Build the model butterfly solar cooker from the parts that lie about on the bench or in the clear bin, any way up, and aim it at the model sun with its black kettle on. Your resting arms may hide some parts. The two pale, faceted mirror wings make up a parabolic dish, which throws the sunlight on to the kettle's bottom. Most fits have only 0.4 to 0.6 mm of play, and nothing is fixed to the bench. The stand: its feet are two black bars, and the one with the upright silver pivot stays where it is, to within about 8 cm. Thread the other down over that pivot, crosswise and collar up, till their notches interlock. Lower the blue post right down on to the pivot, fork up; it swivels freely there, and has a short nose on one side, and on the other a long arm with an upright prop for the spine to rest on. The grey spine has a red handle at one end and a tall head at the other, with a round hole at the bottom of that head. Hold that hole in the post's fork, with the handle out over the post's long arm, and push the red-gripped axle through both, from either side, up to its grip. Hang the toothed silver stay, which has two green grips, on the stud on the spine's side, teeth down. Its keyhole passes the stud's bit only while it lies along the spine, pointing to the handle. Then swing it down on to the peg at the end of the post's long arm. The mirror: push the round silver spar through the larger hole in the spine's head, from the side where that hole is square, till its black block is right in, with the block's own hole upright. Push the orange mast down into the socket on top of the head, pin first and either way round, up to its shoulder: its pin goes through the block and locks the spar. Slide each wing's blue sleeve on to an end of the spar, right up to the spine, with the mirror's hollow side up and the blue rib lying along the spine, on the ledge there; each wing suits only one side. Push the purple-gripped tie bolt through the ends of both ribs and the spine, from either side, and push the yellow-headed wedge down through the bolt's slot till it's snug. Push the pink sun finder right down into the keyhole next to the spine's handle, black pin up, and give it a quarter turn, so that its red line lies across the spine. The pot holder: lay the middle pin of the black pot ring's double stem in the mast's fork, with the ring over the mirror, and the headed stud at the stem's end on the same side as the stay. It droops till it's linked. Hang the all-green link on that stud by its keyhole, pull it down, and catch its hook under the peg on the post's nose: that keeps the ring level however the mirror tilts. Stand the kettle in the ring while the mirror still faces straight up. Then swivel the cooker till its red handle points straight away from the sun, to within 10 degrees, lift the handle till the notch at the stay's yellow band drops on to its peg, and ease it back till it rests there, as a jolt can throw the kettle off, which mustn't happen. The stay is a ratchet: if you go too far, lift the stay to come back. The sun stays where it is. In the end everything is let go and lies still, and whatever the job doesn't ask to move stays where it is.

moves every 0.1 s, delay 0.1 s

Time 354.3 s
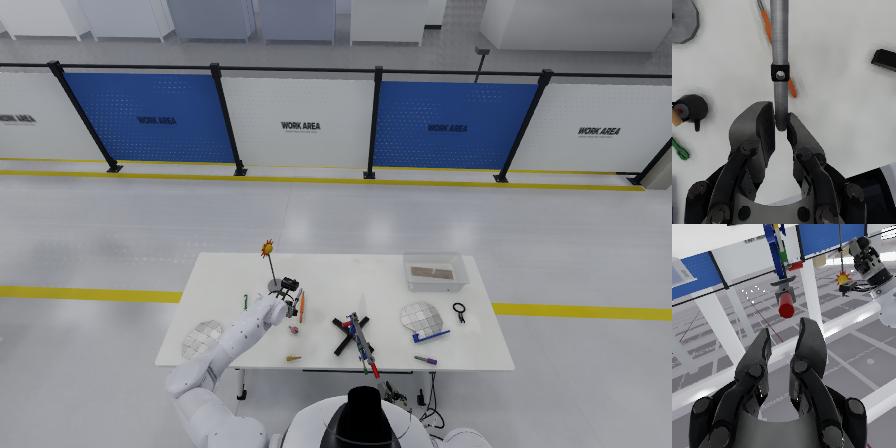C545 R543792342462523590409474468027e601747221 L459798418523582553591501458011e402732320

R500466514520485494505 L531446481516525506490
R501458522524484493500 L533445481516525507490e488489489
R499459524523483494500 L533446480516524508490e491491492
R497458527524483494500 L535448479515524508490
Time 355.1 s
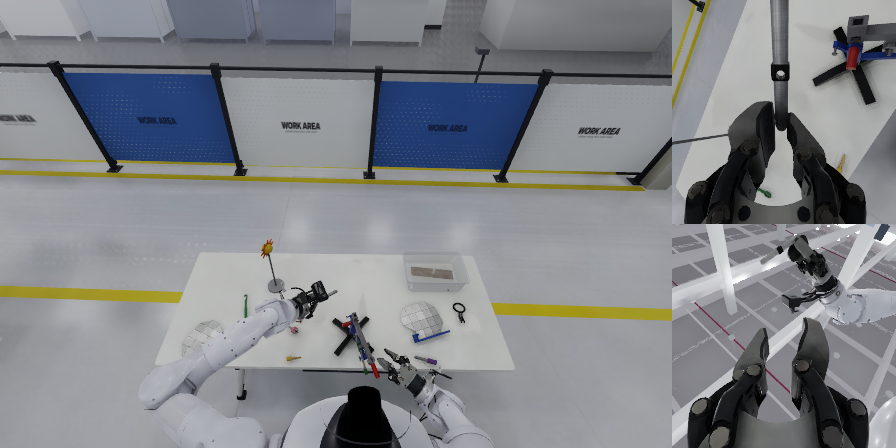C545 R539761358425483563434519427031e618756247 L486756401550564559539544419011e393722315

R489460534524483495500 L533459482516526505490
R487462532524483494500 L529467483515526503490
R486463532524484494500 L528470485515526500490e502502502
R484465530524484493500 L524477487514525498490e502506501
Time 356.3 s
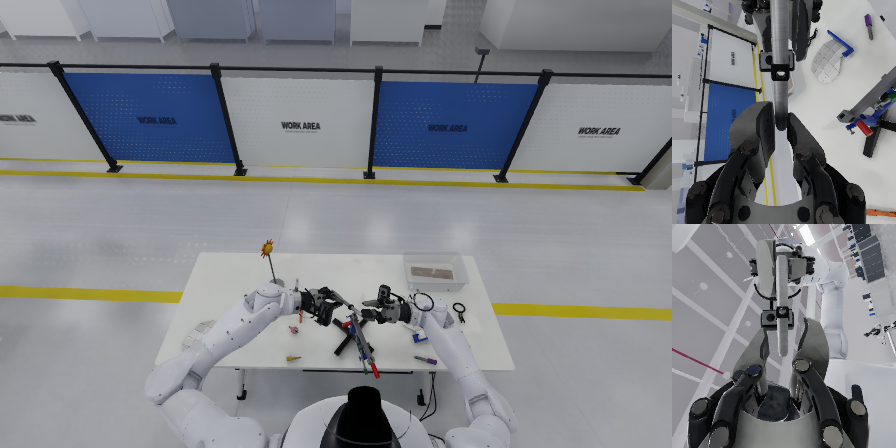C545 R523730379402479500482582445031e613756307 L509731387592534520482582445011e396723319

L501502500
L501502500
L501502500
hold
hold
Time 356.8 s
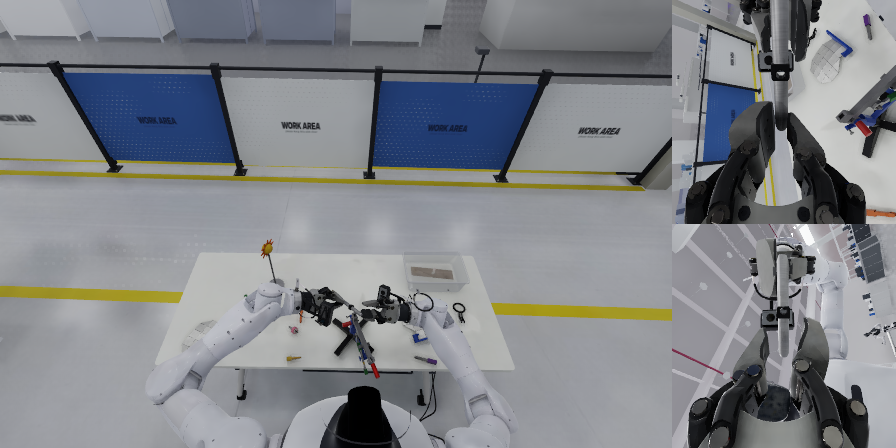C545 R523731379402479500482582445031e612756307 L510732387592534520481581445011e396723319

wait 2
R492498501
R486496501
R487496499499500500500
R490496499
R491497499
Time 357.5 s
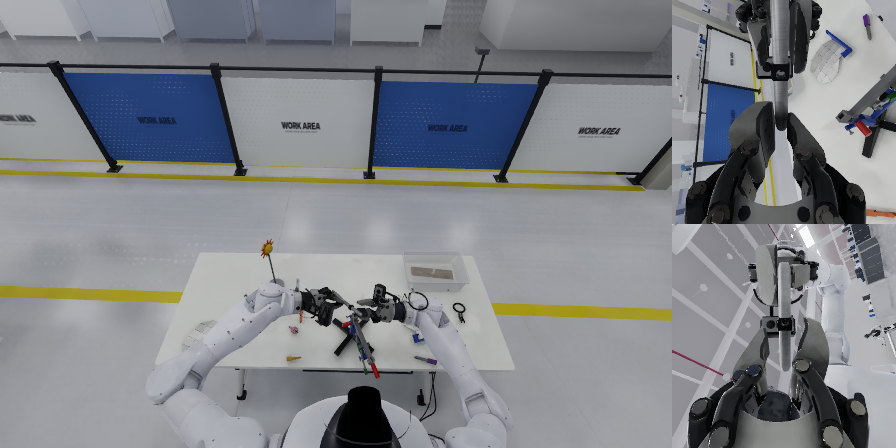C545 R518730380402479501482581445031e610757309 L510732387592534520481581445011e396723319

R492497500500500500500
R494498500e502497502
R494497499e503496502
R494499499
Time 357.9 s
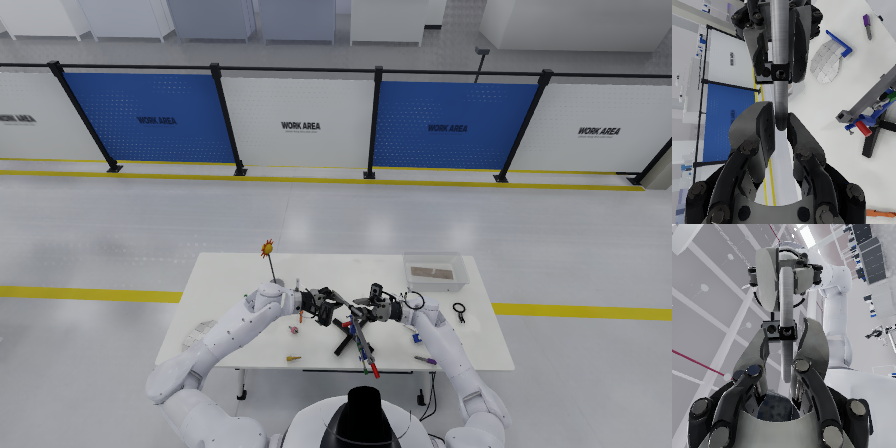C545 R515728380402479501482581445031e609757310 L510732387592534520481581445011e396723319

R495499499
R496498499
R497498499
R498499499500500500469
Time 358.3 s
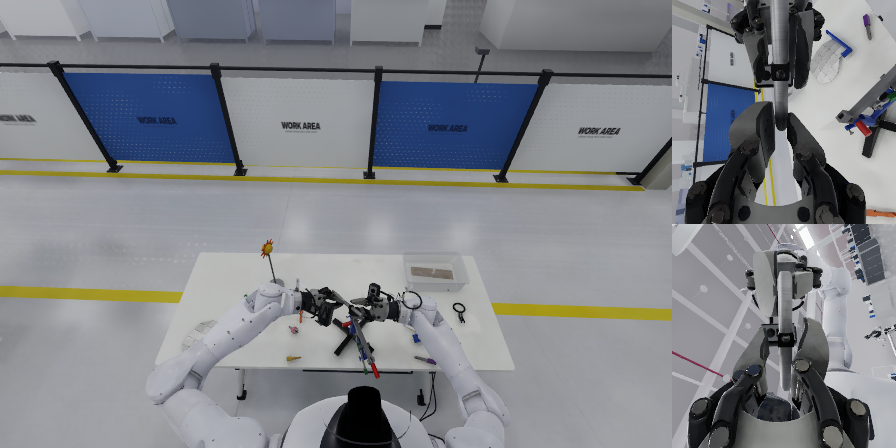C545 R513728380402480501482581445031e609756310 L510732387592534520481581445011e396723319

R499499500500500500469
R500499500500500500481
R500499500500500500487
R500499499500500500487
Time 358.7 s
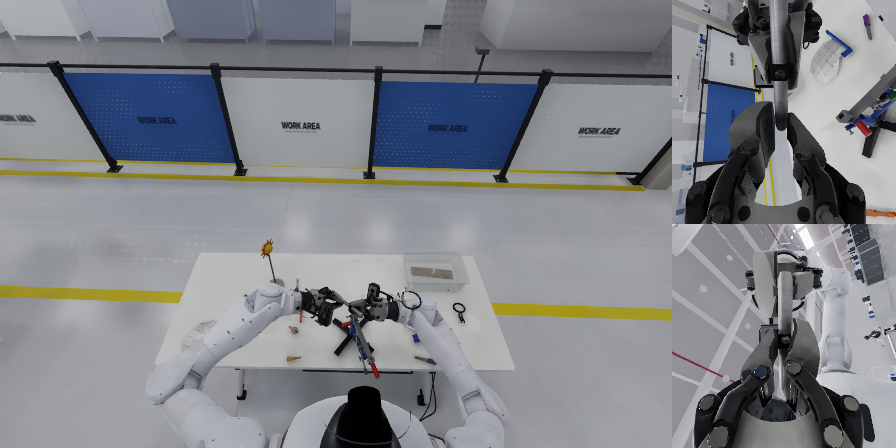C545 R513728380402480501482582445015e609756310 L510732387592534520481581445011e396723319

R500500499500500500487
hold
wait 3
L500500500500500500514
L500500500500500500512
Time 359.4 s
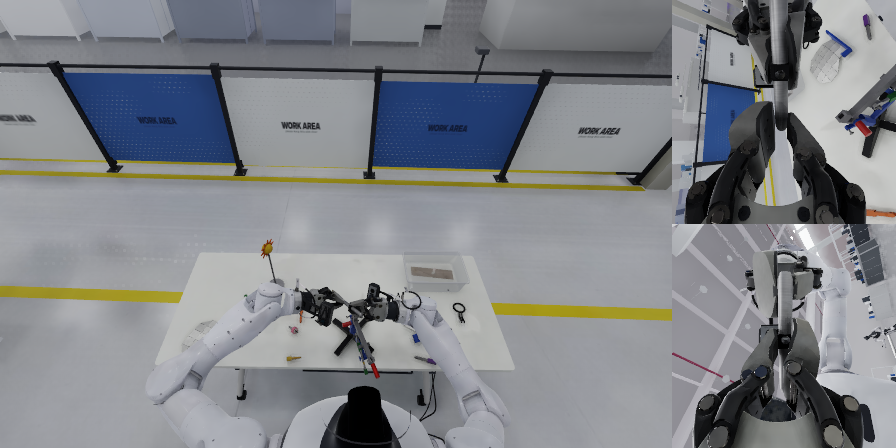C545 R513728380402480501482582445015e609756310 L510732387592534520481581445011e396723319

L500500500500500500510
hold
hold
hold
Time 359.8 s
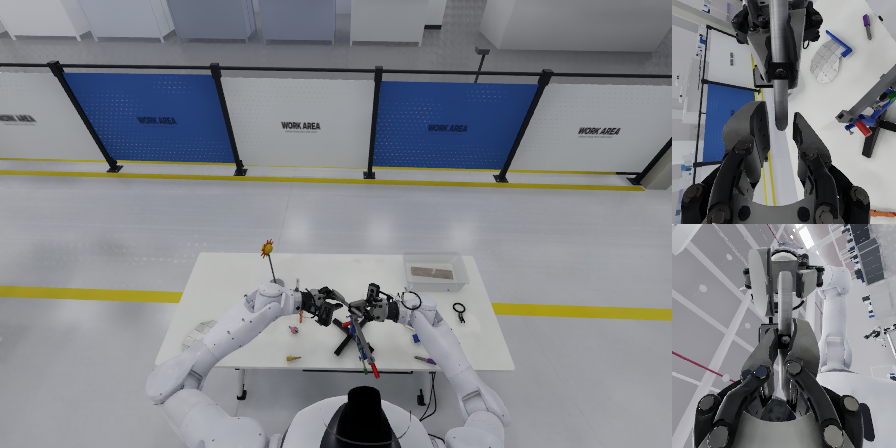C545 R513728379402480501482582445015e609756310 L510732387592534520481581445022e396723319

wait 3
L493497498
L487495497
L484494497
L490496499
L492496499
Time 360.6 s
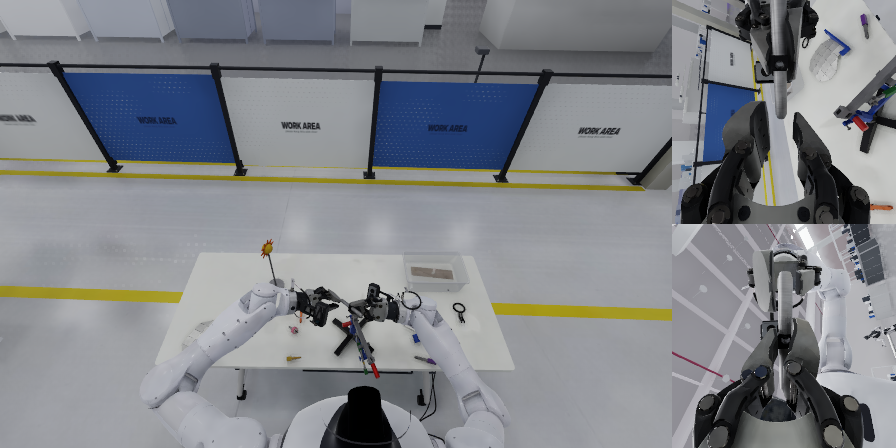C545 R513728380402480501482582445015e609756310 L506731386592534519481581445022e394721316

L492496498
L491495498
L492496498
L494497499e495491495
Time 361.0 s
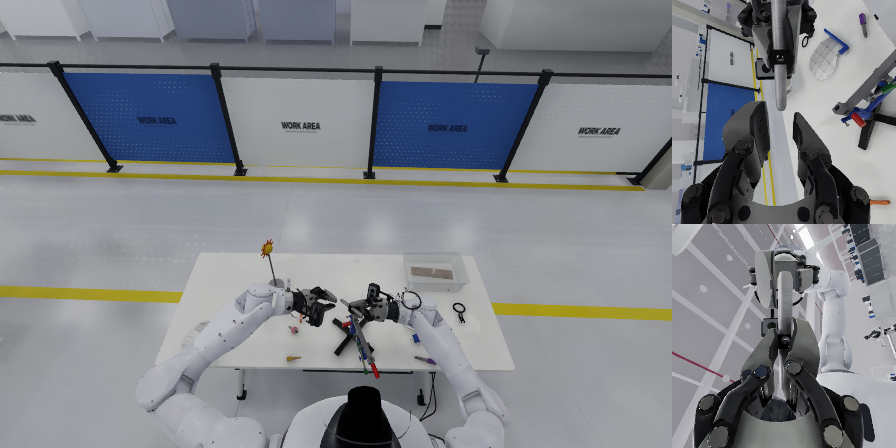C545 R513728380402480501482582445015e609756310 L503730385592535519481581445022e393720315

L494497499e495490496
L493497498
L495497499
L498499500
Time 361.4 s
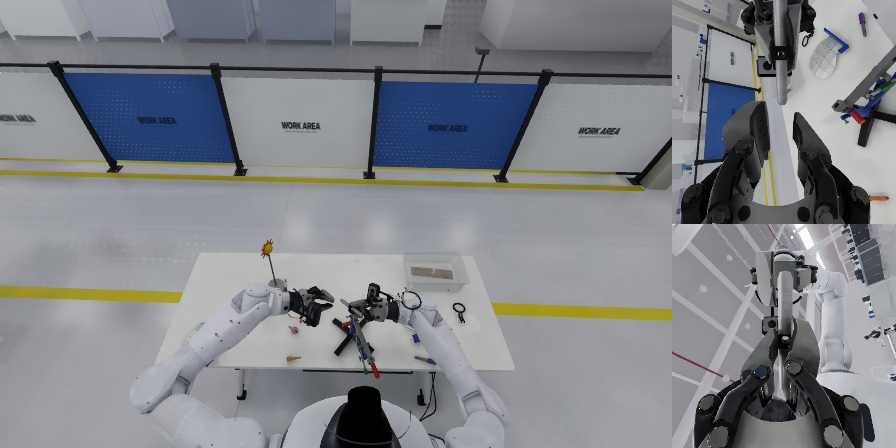C545 R513728380402480501482582445014e609757310 L501729385592534520481581445022e391718313

hold
hold
R502500502510505503490 L502501498492493494507
R504501504521510506490 L504503496484487487507
R506502503524512507490 L505508492480486486505
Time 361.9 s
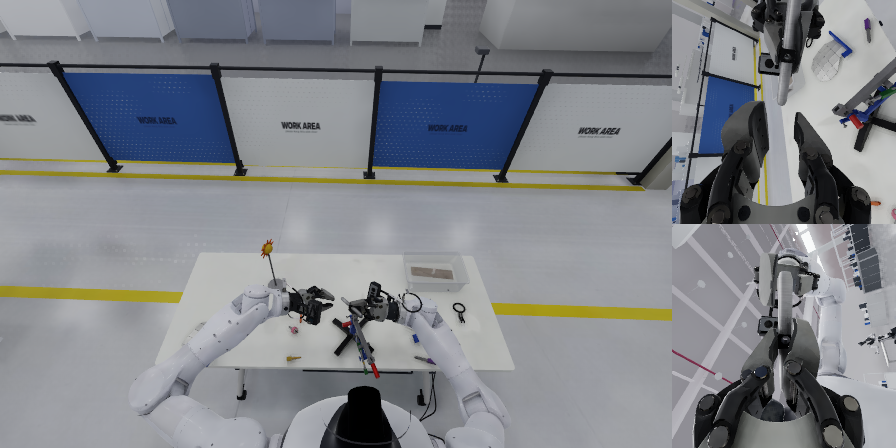C545 R513728381403477504477586455014e609757309 L502728385593530524491578438026e390718312

R506501504524513506490 L505509492480487486500
R506501504523513505490 L506508491480488484500
R506500503523513505490 L507509491480489484500
R506501504523514504490 L507511491480490484500
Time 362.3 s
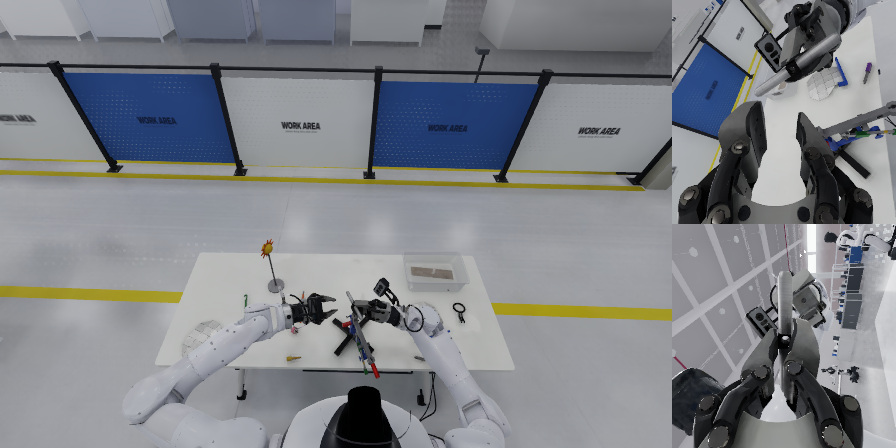C545 R516729383407467513466594493014e608761304 L504730383592517534520555419029e388720306

R506501505523515504490 L508511490480491483500
R507500504523516503490e488513487 L508511490479491482500
R507501505522516503490e487513487 L508511490480492481500
R507499504520516503490 L509510489481494481500
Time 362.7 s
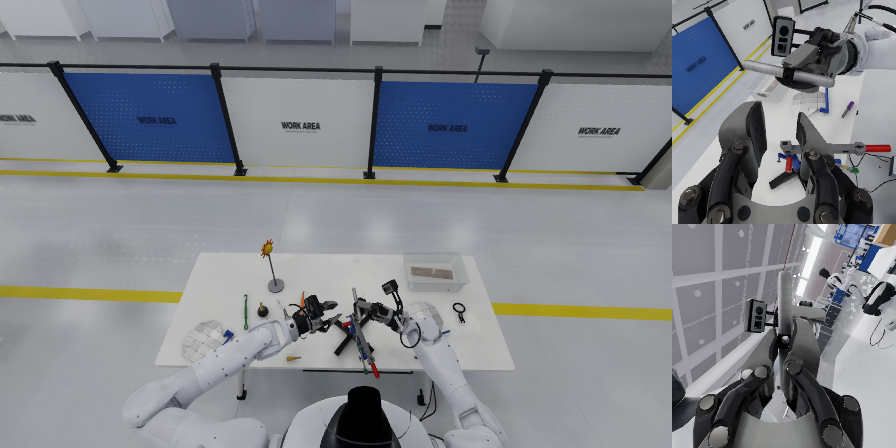C545 R519730385412458520466588533014e605765299 L507733380589505544542522412029e388724303

R505501505518515502490 L510511489480494480500
R503500502513511502490 L510509490481495479500
R503500502508508502490 L510510489481496479500
R502500501504504501490 L509509490481496478500e510527493
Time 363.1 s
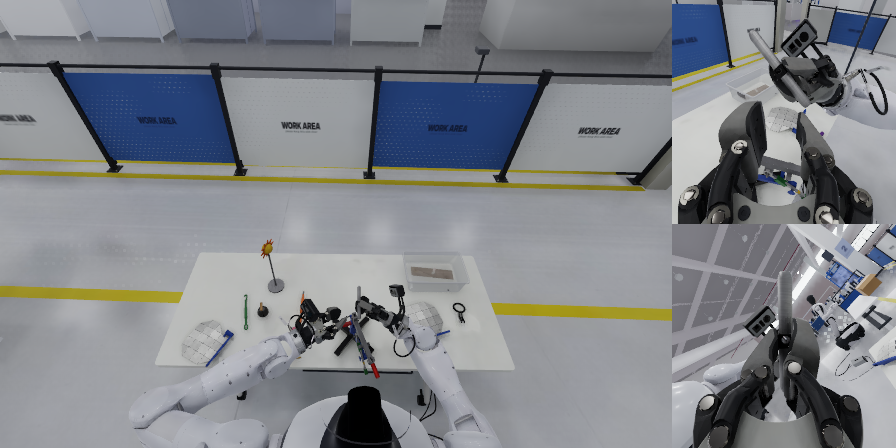C545 R521731386417451526473577558014e602768296 L510735377585492553551484416029e390730302

L510509490482497477500e512530492
L509508491483498476500
L508508493483498476500
L507508494484499478500
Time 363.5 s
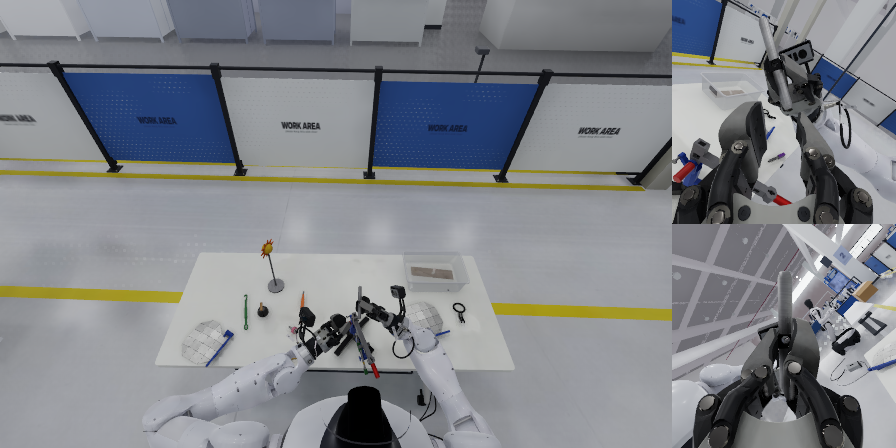C545 R521731386418450527474575561014e601768295 L513738373578479560543448426029e394740299

L506508494486500479500
L504506496490500485500
L503506497493500490500
L502502498497500495500
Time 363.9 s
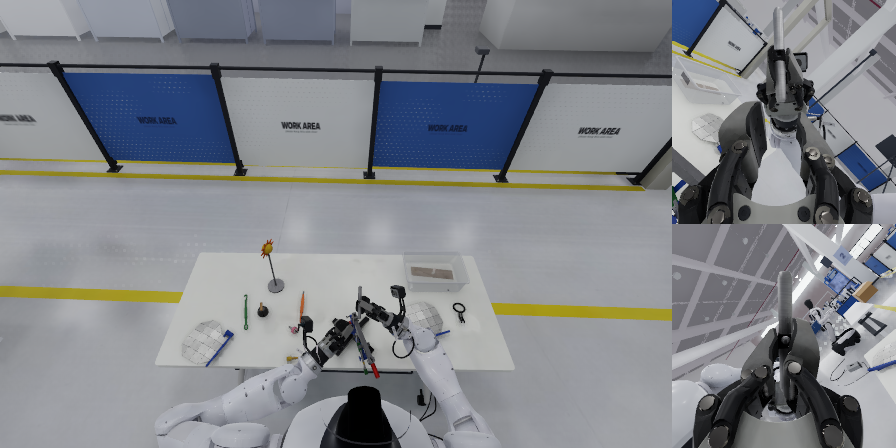C545 R521731386418450527474575561014e601768295 L515740371571471564527427437029e398748297

L501502499
hold
hold
L505500506
L509498511
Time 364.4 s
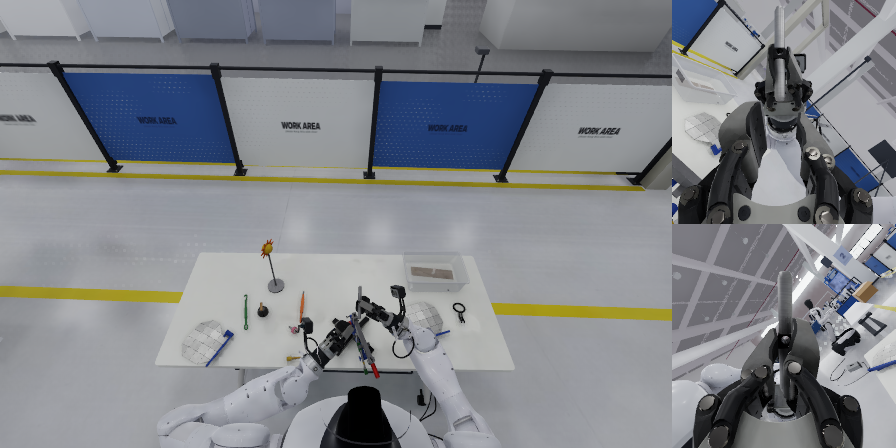C545 R521730386418450527474575561014e601768295 L516740371570471565525425438029e399749297

L509496510
L507496509500499501500
L506497508
L505496507
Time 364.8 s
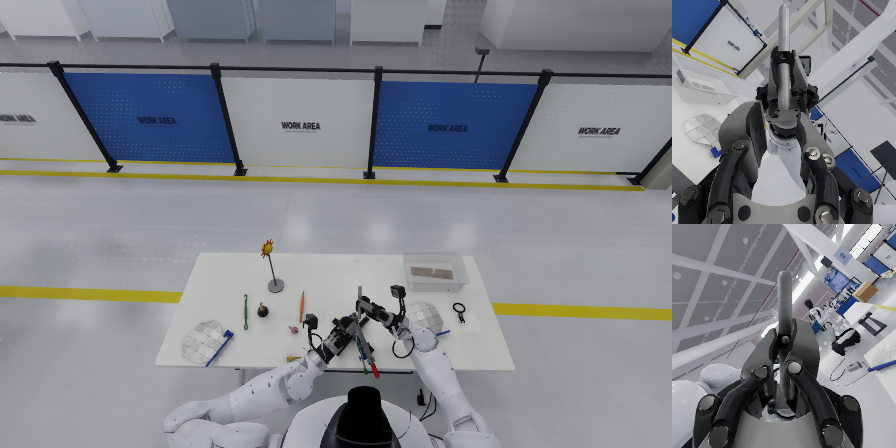C545 R521730386418450527474575561014e601768295 L519740375570472565526425439029e402751300

L504497506
L504497506
L504497506
L503497505
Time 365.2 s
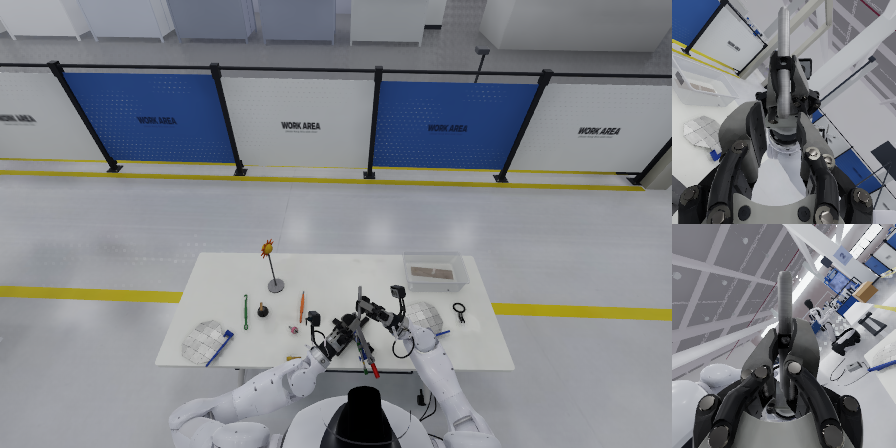C545 R521730386418450527474575561014e601768295 L521739377570472565527425439029e404752302

L502498504
L502498503
L501498503500500500471
L500499502500500500471
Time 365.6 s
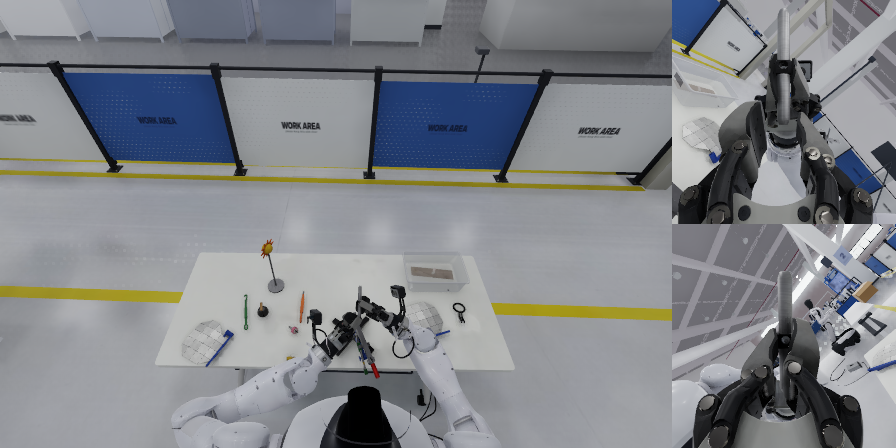C545 R521730386418450527474575561014e601768295 L522738378570472565526425439023e405753303

L500499501500500500483
L499500502500500500490
L499500502500500500490
L499500502500500500490
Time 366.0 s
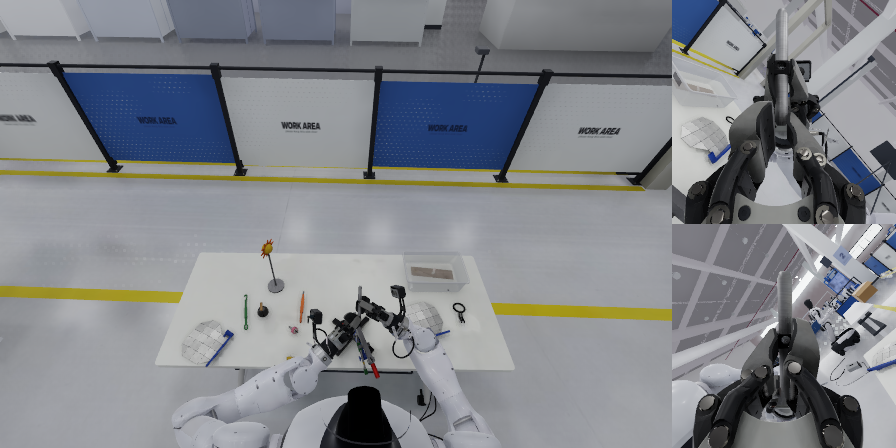C545 R521731386418450527474575561015e601768295 L522738378571472565526425439011e406753303

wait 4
R500500499500500500514
R500500499500500500511
R500500499500500500509
R500500500 L501499498
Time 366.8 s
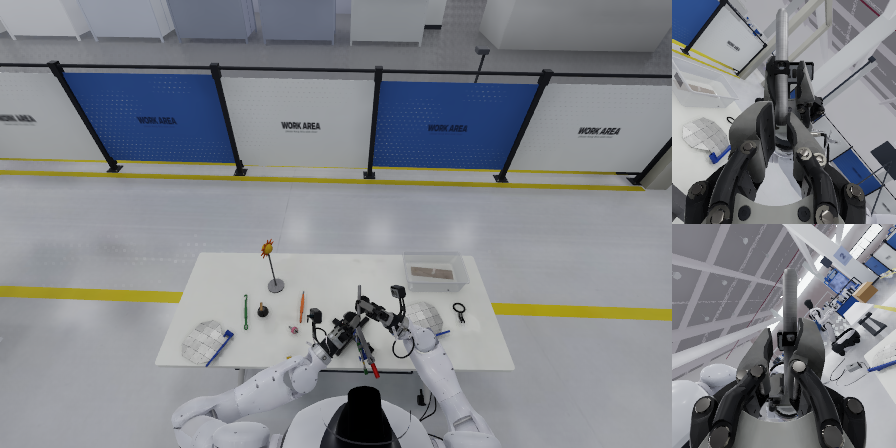C545 R521730386418450527474575561024e601768295 L522738379570472565526425439011e406753303

L501499498
L501499498
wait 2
R508503502
R514504502
R516505504
R509504502
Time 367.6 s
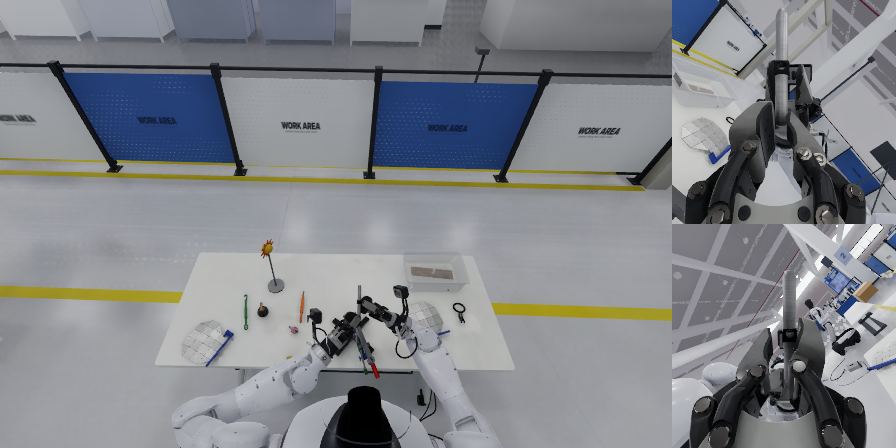C545 R524731386418449527474575561024e603768295 L522738378571472565526425439011e406753303

R507503502
R508503501
R509503502
R508503502
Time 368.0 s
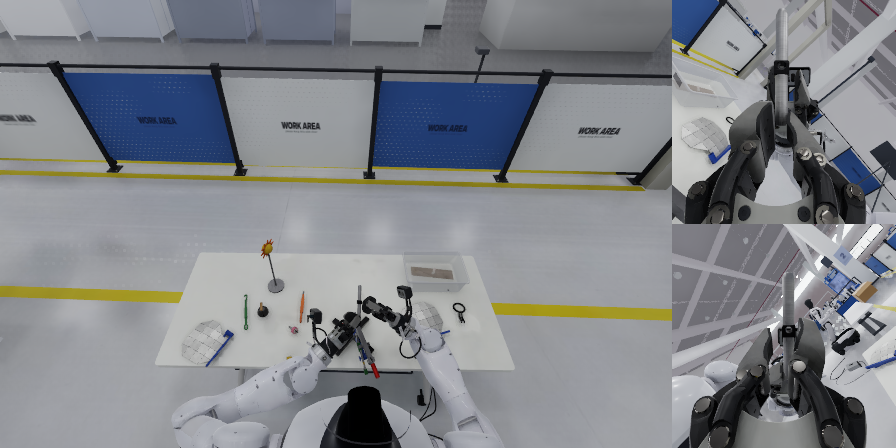C545 R527732387418450527474575561024e604767295 L522738378571472565526425439011e406753303

R506502502
R506502502
R507502502
R506502502
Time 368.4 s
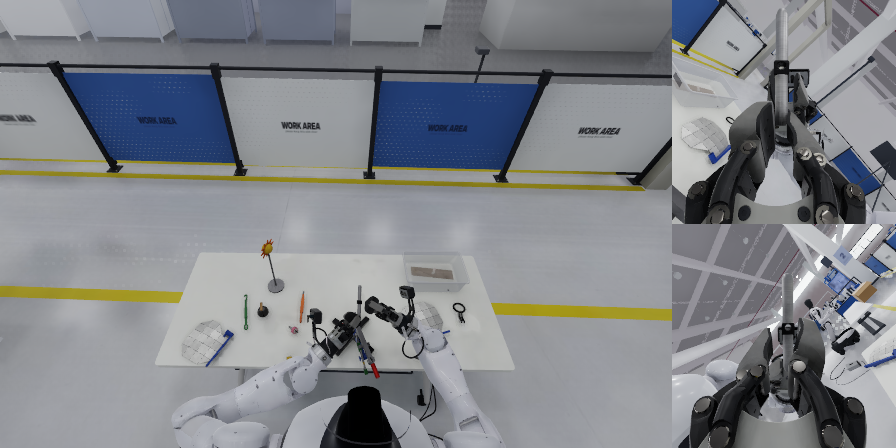C545 R529732387418450527474575561024e605767294 L522738378571472565526425439011e406753303

R503501501
hold
hold
R511519500497510493510 L484516498500500506490
R522538499493521486510 L468532495501500512490
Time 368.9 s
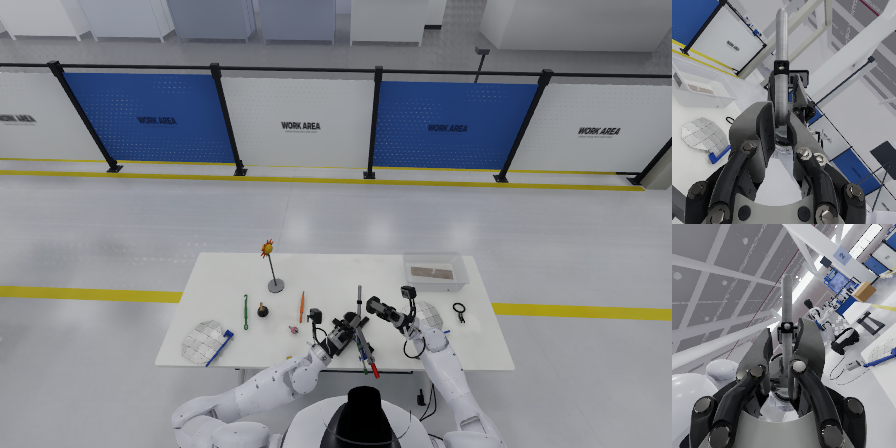C545 R531734388418452530477576561026e606767292 L521739378571472565527426439011e404752302

R529547495492524483507 L464538498501501521490
R529544493494523483500 L468534500501503527490
R530541494497522481500 L471526505503504530490
R530539494498520480500 L473524508504505531490
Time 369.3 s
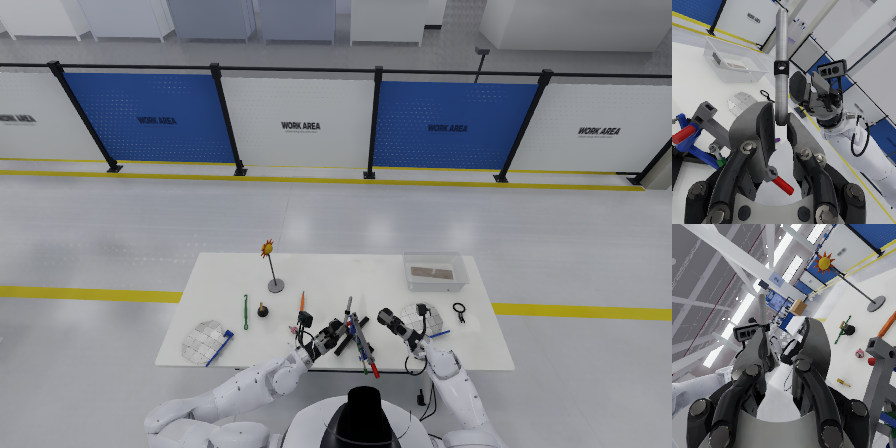C545 R542753387424476560517582555034e614765273 L509753377579495561546438436011e393740298

R529532494500518478500 L475522511505508530490
R526527494502516476500 L476522513505509529490
R516517496504513474500 L477524516505510528490
R508512497504511473500 L480525516504512527490
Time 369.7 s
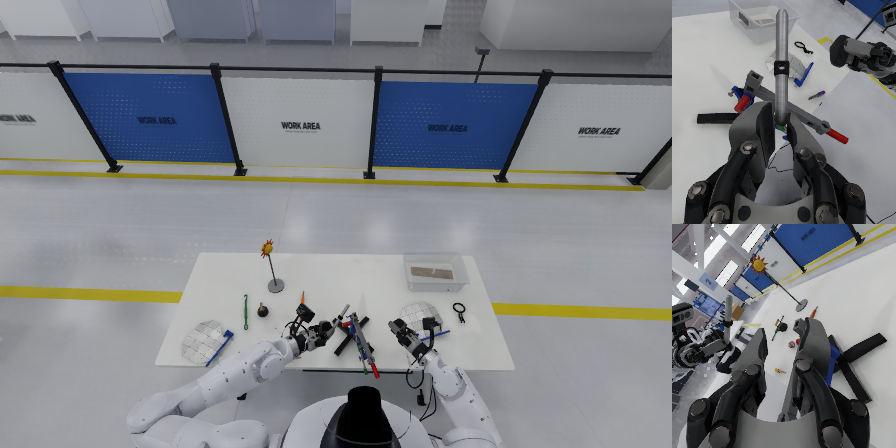C545 R554766386438499579557568545034e618761261 L500765380581527551558466426011e389730300

R492508498504508472500 L483526518504514526490e508503517
R479510498502505472500 L487525519504515525490e512508522
R463514498500503473500 L490526520503516523490
R454520500498502473500e482518533 L493527520502516522490
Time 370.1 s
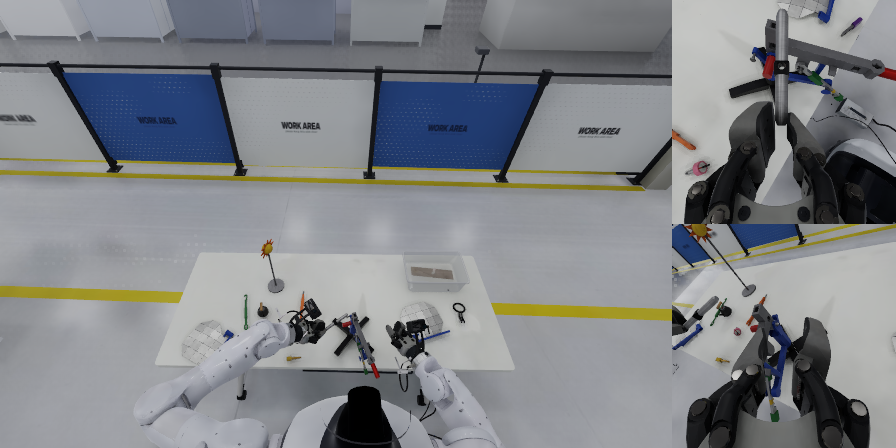C545 R552772386454521586586535538034e619761263 L493777385575556536548491413011e392730306

R448525500495501477500 L497529519501512516490
R451526501494501480500 L501528517501509510490
R460526502494501485500 L505525513500505505490
R467523502494500489500 L509518511
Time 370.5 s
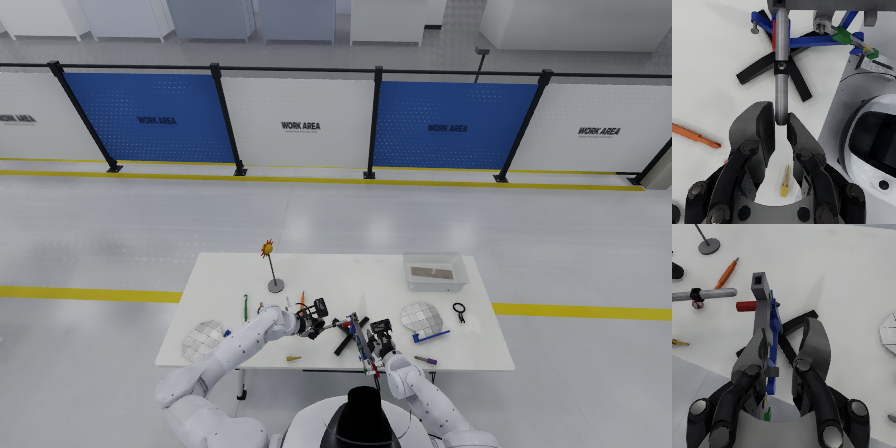C545 R535782387467541585594508532034e610768277 L491789391566570526534502406011e399733316

R477519506496500493500 L511509508
R483515510498500496500 L510503505
R490514514499501497500 L506499503
R492512515 L502499502
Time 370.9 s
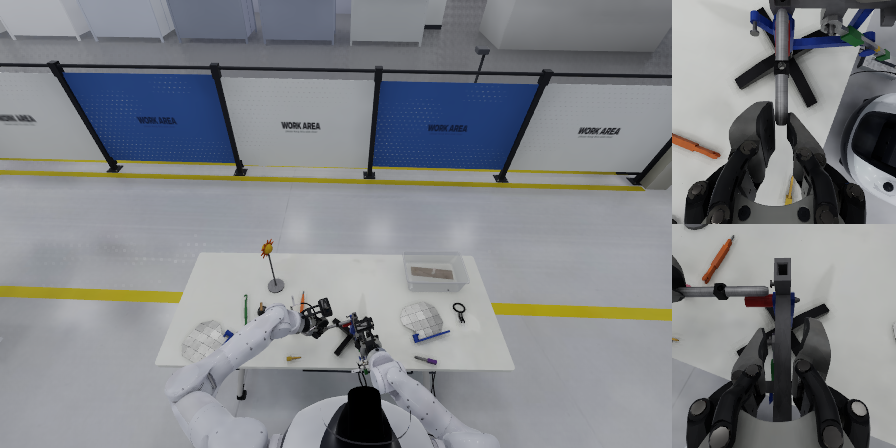C545 R526789390472548583595501532034e602771286 L495793394566571525533502406011e402736319

R495508512
R496506508
R497503504499499500474
R498501501499499500474
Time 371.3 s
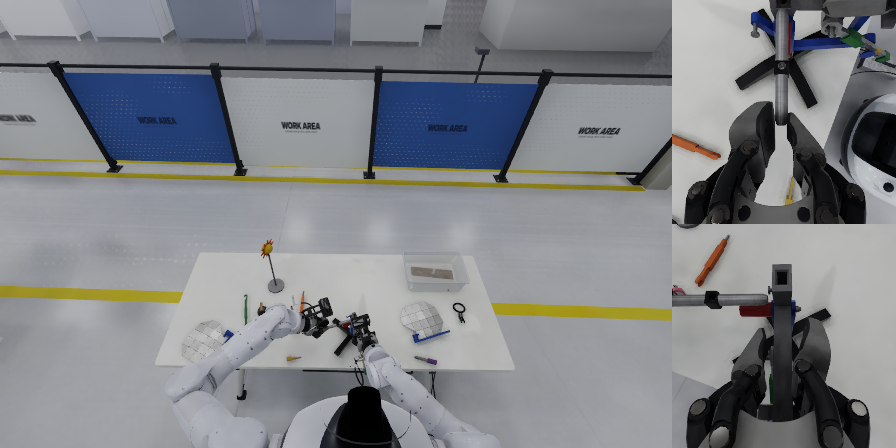C545 R525792394473548583595500531030e599771288 L495793394566571525533502406011e403736319

R499500501500500500484
R501500501501501500490
R501500501501501500490
R501500501500500500490
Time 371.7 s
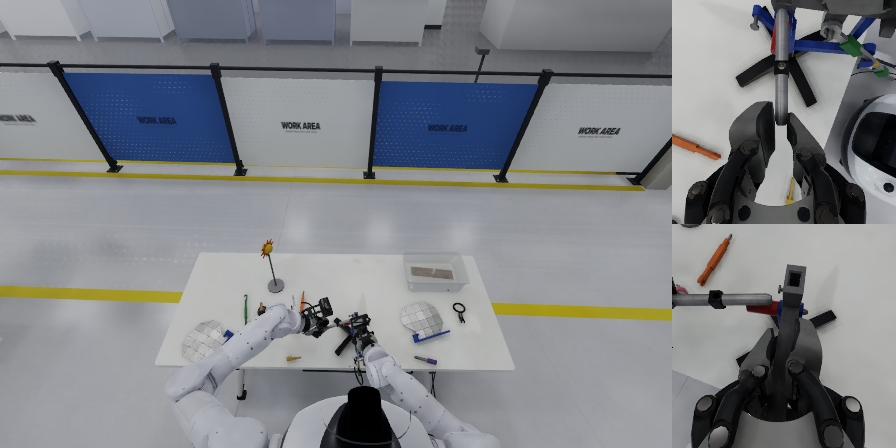C545 R524792394472548583595500532019e599771289 L495793394566571525533502406011e403736319

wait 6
L501499502500503501490
L501498505499506502490
L501498508499507502490
L501498509498506501490
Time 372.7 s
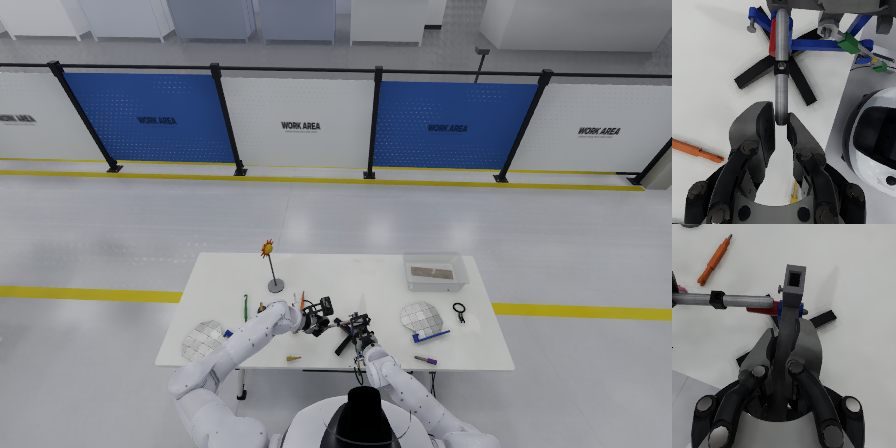C545 R524792394472548583595500532019e599771289 L495793395566572520527502404011e405735322

L501498507498505501490
L501498507499505502490
L501499504499503501490
L500499502
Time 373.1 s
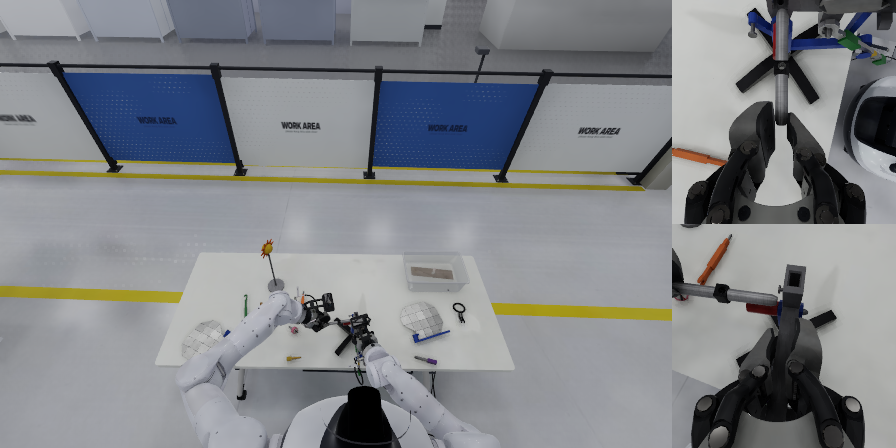C545 R524792394472548583595500532019e599771289 L496792397566573514520500402011e408734325

hold
hold
hold
L502502500500500500506
L504503501499500500500
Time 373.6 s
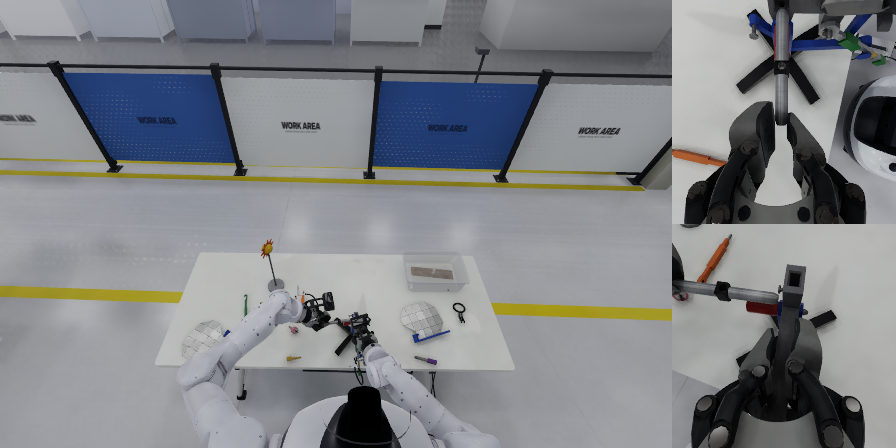C545 R524792394472548583595500532019e599771289 L496792398567573513520500402011e409734326

L507502502
L508501502
L506500501
L506500501
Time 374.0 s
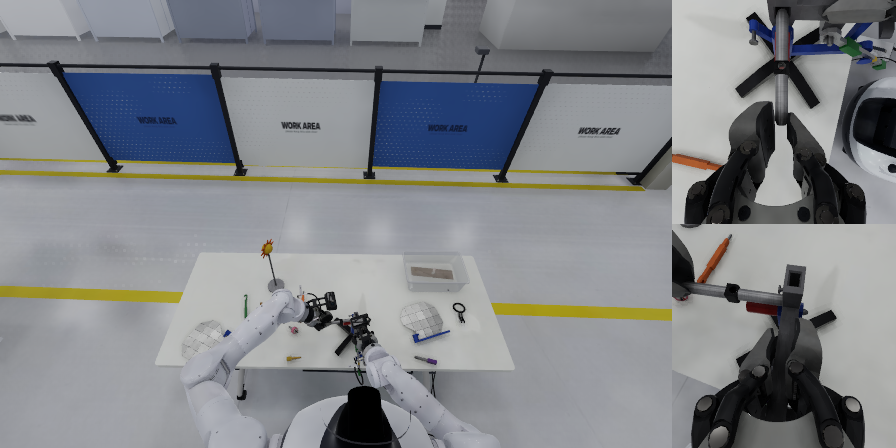C545 R524792394472548583595500532019e599771289 L498792398567573513520499402011e411735327

L506501501
L506501501
L506501501
L506500502e503495505
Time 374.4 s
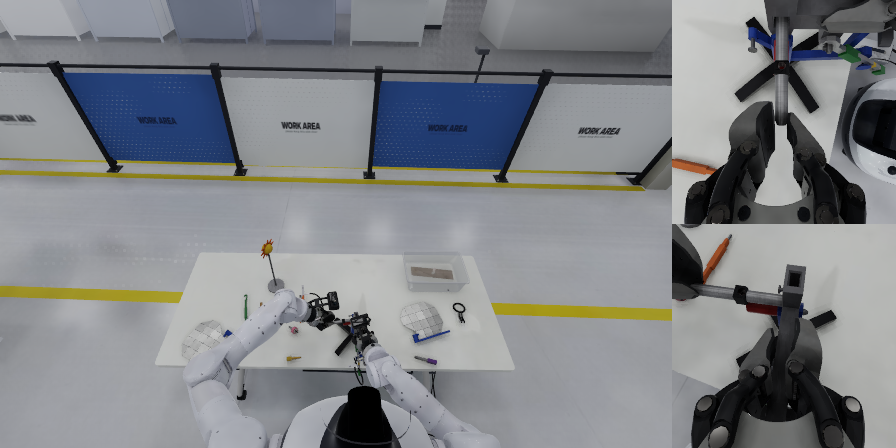C545 R524792394472548583595500532019e599771289 L500793399567573512520499402011e412735328

L505500501e502494504
L505500501
L507500501
L506500501
